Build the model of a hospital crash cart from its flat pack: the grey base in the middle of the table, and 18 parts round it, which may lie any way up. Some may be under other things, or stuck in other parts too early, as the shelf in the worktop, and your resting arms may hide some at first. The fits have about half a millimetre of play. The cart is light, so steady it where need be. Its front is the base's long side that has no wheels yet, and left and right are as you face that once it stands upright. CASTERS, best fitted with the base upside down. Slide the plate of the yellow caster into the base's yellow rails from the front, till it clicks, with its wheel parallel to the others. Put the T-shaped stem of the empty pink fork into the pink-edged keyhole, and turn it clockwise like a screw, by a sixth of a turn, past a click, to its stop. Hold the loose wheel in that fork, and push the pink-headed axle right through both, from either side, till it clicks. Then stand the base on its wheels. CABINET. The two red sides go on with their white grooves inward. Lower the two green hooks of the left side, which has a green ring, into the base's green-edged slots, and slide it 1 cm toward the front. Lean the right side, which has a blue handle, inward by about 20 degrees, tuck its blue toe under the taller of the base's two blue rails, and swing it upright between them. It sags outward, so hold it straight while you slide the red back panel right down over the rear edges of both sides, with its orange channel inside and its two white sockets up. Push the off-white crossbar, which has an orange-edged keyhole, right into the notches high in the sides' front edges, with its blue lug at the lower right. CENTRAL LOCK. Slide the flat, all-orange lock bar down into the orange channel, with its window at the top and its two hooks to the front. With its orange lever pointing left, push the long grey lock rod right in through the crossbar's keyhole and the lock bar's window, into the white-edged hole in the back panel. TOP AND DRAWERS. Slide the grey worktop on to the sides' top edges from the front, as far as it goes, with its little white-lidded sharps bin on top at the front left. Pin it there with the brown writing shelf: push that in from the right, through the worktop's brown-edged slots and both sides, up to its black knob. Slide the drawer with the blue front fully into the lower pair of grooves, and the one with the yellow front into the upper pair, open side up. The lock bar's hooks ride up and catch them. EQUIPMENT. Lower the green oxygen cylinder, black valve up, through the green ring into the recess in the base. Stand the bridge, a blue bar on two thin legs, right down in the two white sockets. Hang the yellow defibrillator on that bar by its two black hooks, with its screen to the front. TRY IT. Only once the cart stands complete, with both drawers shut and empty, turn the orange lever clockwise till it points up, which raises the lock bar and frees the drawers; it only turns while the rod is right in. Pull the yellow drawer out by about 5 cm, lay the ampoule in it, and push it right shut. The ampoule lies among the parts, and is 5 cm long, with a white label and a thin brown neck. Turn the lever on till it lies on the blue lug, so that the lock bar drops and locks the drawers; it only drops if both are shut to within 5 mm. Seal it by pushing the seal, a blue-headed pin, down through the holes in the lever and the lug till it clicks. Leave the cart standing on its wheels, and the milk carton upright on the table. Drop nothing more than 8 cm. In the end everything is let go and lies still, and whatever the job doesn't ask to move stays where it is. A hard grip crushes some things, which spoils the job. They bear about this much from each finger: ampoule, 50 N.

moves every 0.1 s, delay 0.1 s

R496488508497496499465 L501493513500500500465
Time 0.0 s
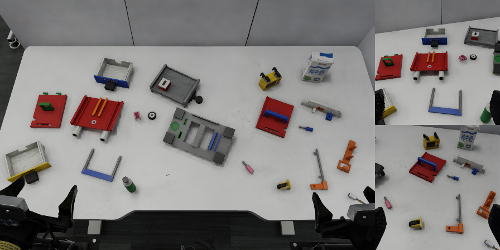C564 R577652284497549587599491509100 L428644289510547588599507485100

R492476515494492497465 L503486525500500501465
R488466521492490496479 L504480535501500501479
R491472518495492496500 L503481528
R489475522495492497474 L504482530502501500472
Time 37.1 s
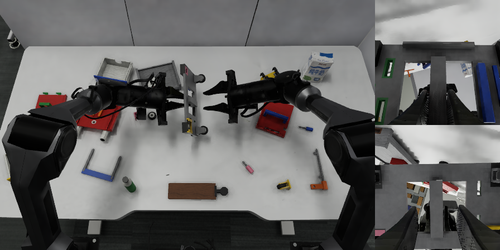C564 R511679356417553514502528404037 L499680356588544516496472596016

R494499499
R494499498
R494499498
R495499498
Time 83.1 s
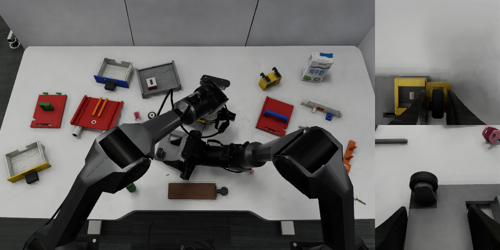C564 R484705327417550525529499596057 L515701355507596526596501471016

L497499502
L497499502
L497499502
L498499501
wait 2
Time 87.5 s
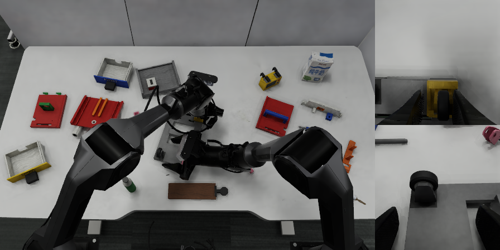C564 R484705326417550525529499596075 L507701359506596527596501472027

R521485495 L491478494501496500500
R523478495502501501500 L480479496502492501500
R521470490503503501500 L468487499503487502500
R519464487504505500500 L459492502504484503500
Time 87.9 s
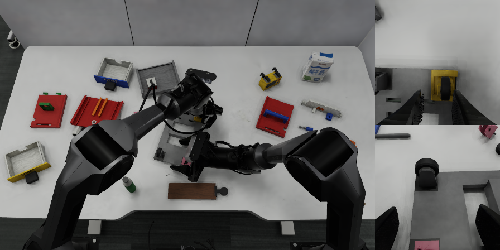C564 R491702324418552526530499596075 L505694356506596528597502475027

R519462484504506500500 L455495504506482502506
R520463483504508499500 L454495505507481501506
R517471484503507499500 L462496505507484500500
R511483491502505499500 L463496502507484499500
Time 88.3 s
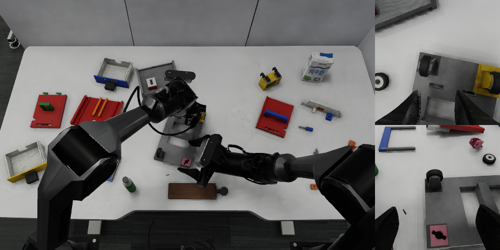C564 R497690318420550533536496593075 L490692356497594533600506493032

R505493497501503499500 L461496499507484499500
R502497500 L461497498507485499500
R500498501 L460498496507485499500
R500498501 L461498495507485498500
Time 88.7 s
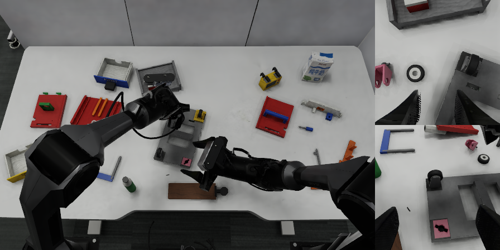C564 R499687316421551536539495592075 L480691354491592537600506508032

R500498501 L464498494506486498500
R500498501 L473498496505489498500
L479504500504492498500
L484509503504494498500
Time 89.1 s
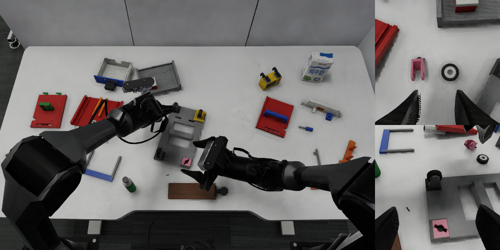C564 R499687317422551536539495592075 L468691352487590541597504522032

L487511504503495499500
L489510504502496499500
L491509504502497499500
L492510504
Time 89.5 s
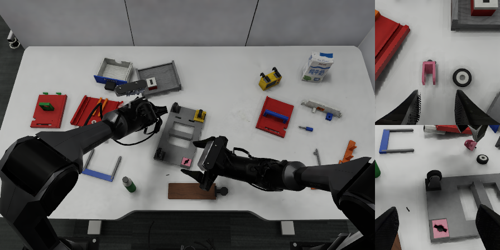C564 R499687317422551536539495592075 L463693352486589543596502528032

L492510503501497500500
L492510503
L491511502
L493510502
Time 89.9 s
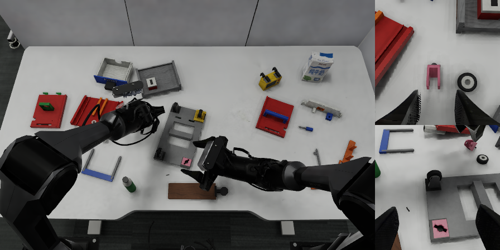C564 R499687317422551536539495592075 L461694353486588545596501529032

L496509501
L497507501
L498507501
L498507501
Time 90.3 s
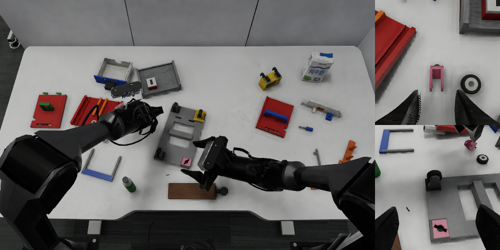C564 R499687317422551536539495592075 L460695353486588545595501530032

L498507501
L498505501
L499503501
hold
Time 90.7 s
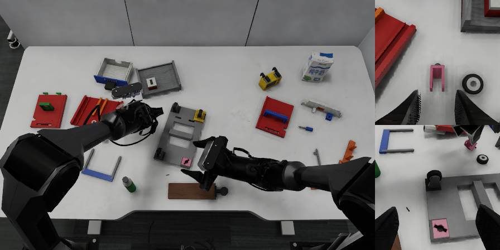C564 R499687317422551536539495592075 L460697353485589544595501530032

hold
hold
hold
hold
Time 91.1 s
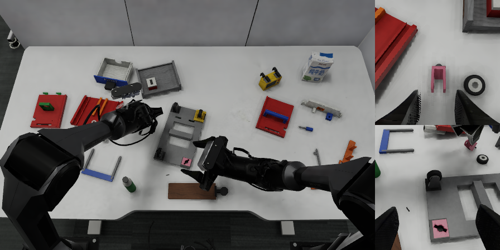C564 R499687317422551536539495592075 L460697353485589544595501531032

hold
L499506504501500499500
L498512507
L498515508
L497511505
L498508504
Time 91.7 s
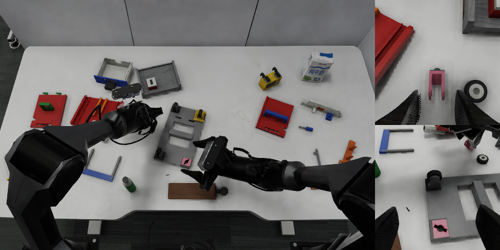C564 R499687317422551536539495592075 L459701355485588545595500530032

L499507504
L499507504
L499507505
L499507505
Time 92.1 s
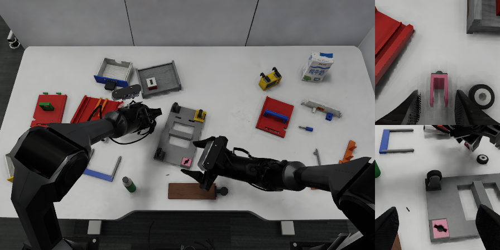C564 R499687317422551536539495592075 L459703356485589544595501530032

L500506506
L500504506
L501501505
L501498503
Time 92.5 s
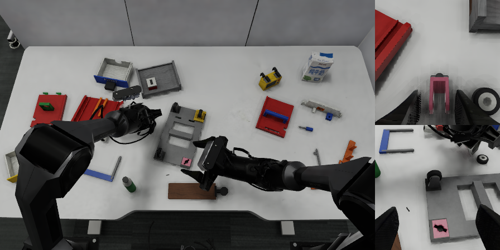C564 R499687317422551536539495592075 L458706356485589544595501530032

L501497503
L501497503
L501497503
L501498502
hold
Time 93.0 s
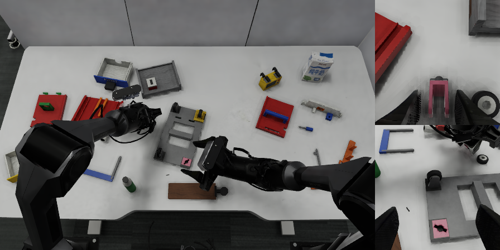C564 R499687317422551536539495592075 L458706357485588544595500531032

hold
hold
L500500500500500500468
L500500500500500500468
L500500500500500500482
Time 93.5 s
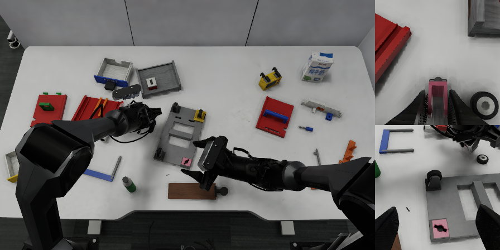C564 R499687317422551536539495592075 L458706357485588544595500531017

L500500500500500500485
L500500500500500500485
L500500500500500500485
R500502515502502496500 L500495500
R501505530504505492500 L500490500
R502508541506507488500 L500486500
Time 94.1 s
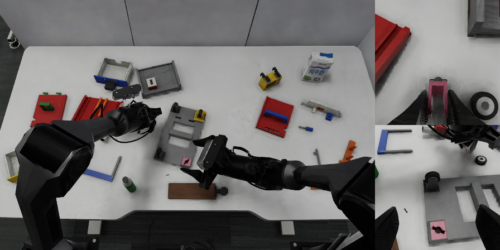C564 R499686319423551538539492592075 L459705357486588545595500530016

R504511530503506490500 L500487500
R507513531502507489500 L499485497
R508513535502508487500 L498482495
R508513542503509486500 L497479494500500500490
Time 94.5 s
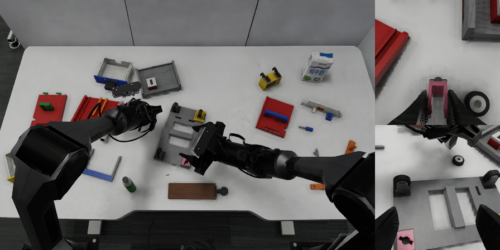C564 R499687328430556544543484589075 L459703358487588545596499530016

R510513544501509484500 L495478485499502500490
R511514544499509483500 L493479476499504500490
R512513539498509484500 L491484472498504500490
R512513535497508484500 L488488465498505501490
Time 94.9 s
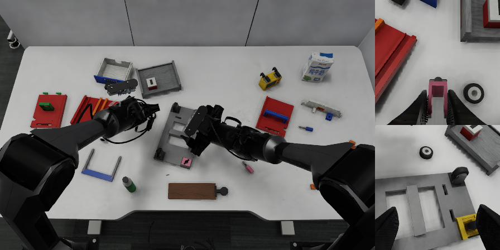C564 R500689344445565553548473583075 L458695354489588546596498527016

R513513532495507484500 L487491460498506500490
R512512531494507484500 L486492456498507500490
R512512528490505483500 L489491456498513503490
R512512526487505483500 L492490458498518505490
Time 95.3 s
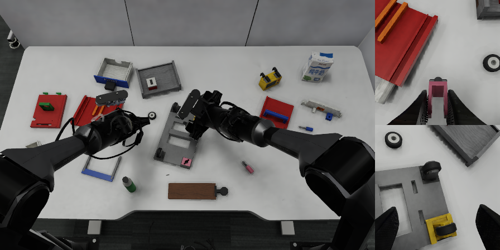C564 R503690355460575554549468581075 L452691342490589545598501522016

R509511517484502484500 L498489467498522508490
R507510510483500487500 L502489476499523510490
R503508502482497489500 L504489485499523511490
R500506497481494491500 L504490489498522512490
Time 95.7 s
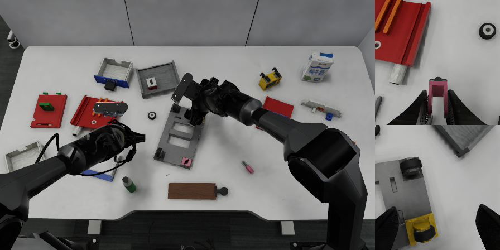C564 R504691361473587542546473585075 L452687334494588546600508499016

R497503490480491493500 L504489492498522514490
R496500485478489495500 L506488495498521514490
R491513484480488497500 L508486498499521513490
R488526485483488498500 L509485499499521513490
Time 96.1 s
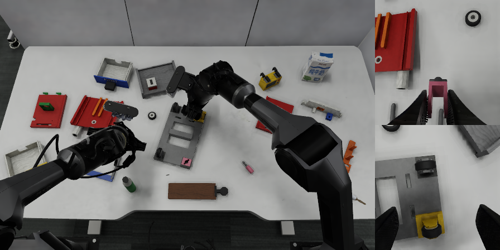C564 R501690360476594524538486592075 L453684332492588547595520478016

R492527489489492498500 L509485498499521513490
R498520493493496498500 L509484498499521513490
R501510496497499499500 L509484498499521513490
R501504499 L509484497499521513490
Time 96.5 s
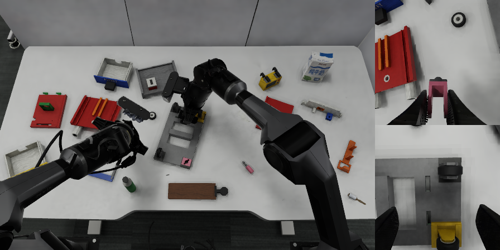C564 R498695357475596509528499596075 L456679333491587549582535454016

R502504499 L509484496498521513490
R502504499 L509484496498521513490
R502503499 L510484496498521513490
R502503499 L510485495498521513490
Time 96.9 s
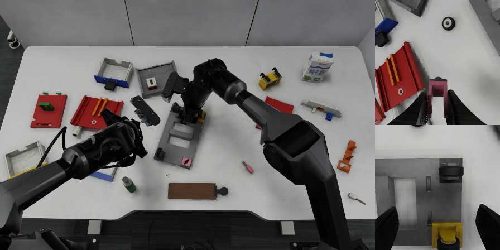C564 R498696357475596508528499596075 L459675333490586550562545436016

R502503499 L510486495497521513490
R502503500 L510486495497521513490
R501502500 L511488494497521513490
L512489494496520514490
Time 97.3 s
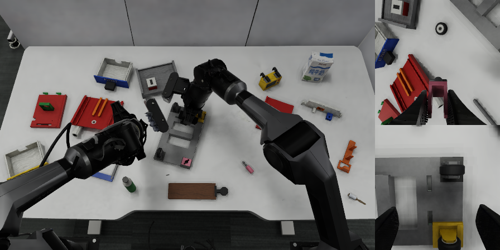C564 R498696356475597508528499596075 L462671332489585551542550424016

L513491494496520514490
L513494494495520514490
L514498493494520515490
L515500492493520515490
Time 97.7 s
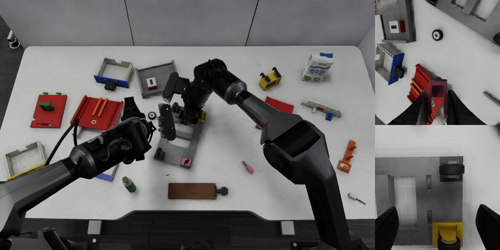C564 R498696356475597508528499596075 L467667332488585551513553416016

L517503492493520515490
L518504492493520515490
L520508492492520515490
L521511492492519515490
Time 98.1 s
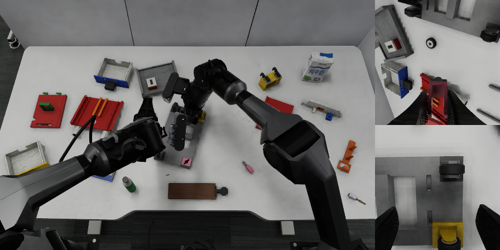C564 R498696356475597508528499596075 L472667331486586550485548413016

L524516492491519516490
L525520491491518516490
L527527490490517516490
L527532489490516516490
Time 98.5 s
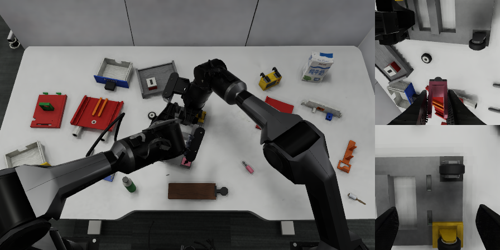C564 R498696356475597508528499596075 L480671329482587546460537416016

L520526490492511512490
L519527489492511512490
L519529488492511512490
L517527488493510511490
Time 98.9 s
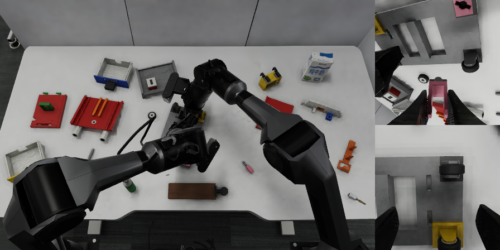C564 R498696356475597508528499596075 L488680327476587542445524420016

L515526487493510511490
L513523488494508510490
L511522488494508509490
L508518489495506507490
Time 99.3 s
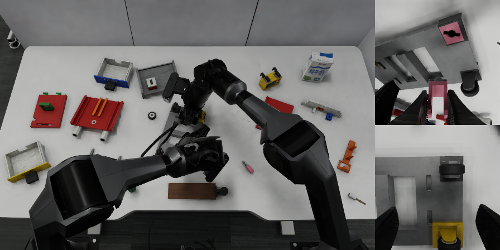C564 R498696356475597508528499596075 L494689325472587540435513425016

L505515490495505506490
L503513492496503505490
L502512492497503505490
L502511492497502504490
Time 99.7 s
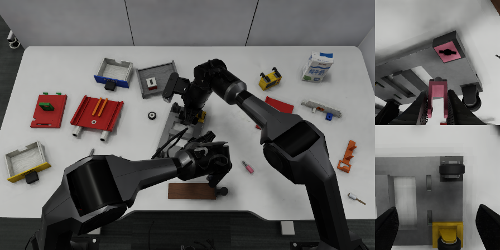C564 R498696356475597508528499596075 L496693323470587539430507429016

L502510492497502504490
L502509493498502504490
L501510493498503504490
L500507493498502503490
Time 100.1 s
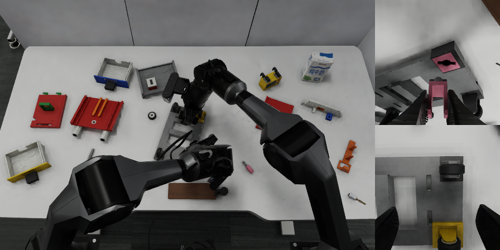C564 R498696356475597508528499596075 L497696323468587538429505430016

L499504495498501503490
L499503495
L499502495
L498502495
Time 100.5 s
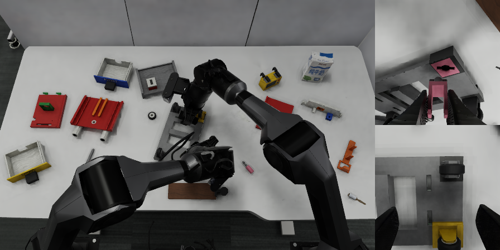C564 R498696356475597508528499596075 L497697322468587538428504430016

L499502495
L499501496
L499501497
hold
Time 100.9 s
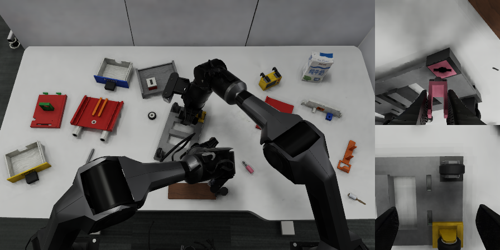C564 R498696356475597508528499596075 L497698321466587537428502431016

hold
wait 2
R499508502
R498515503499501500500
R498518504
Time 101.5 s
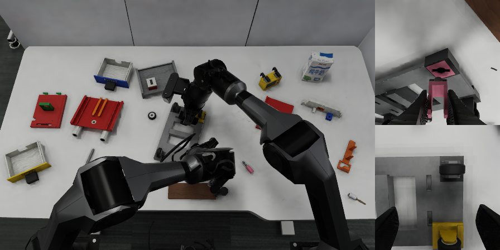C564 R498697356475597508528499596075 L497698321466587537428501431016

R498512504
R497508505
R496505505
R496505505
